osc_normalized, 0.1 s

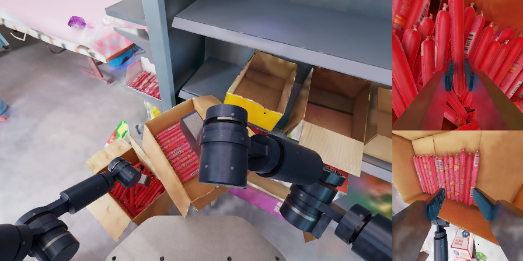R 436 -6 564, 32 14 -94, -76 -55 -34, 46. L 510 291 130, 14 -1 -99, -25 -97 -3, 16. Base. Camera 154 -1 1063, 60 0 -80, 0 -100 0

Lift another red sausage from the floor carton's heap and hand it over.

[0.000, 0.000, 0.000, 0.000, 0.000, 0.000, 0.01, 0.000, 0.000, 0.000, 0.000, 0.000, 0.000, 0.88, 0.000, 0.000, 0.000]
